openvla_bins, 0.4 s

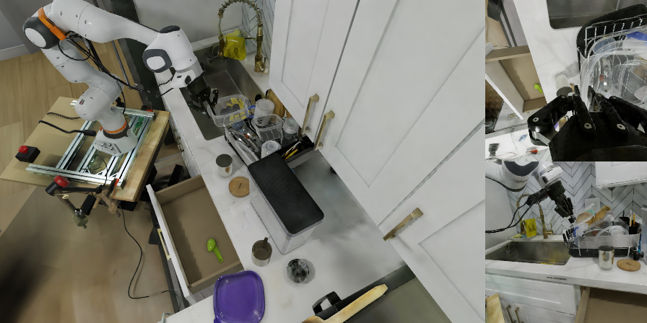R -128 -194 1172, 34 71 61, 90 -43 1, 18. Camera 1092, -1 -56 -83

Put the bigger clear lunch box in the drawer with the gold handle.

102 153 109 149 106 132 0
